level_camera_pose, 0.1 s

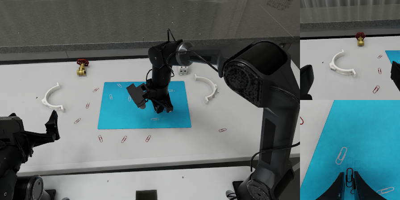R 27 558 431, 2 100 -4, -45 4 89, 8. L -313 446 316, -8 19 98, 100 4 7, 100. Camera 596, 0 76 64, 100 0 0
R507640358502600496455504589008 L422612329492519598600504507100

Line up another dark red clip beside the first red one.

R505636362500600499467501594000
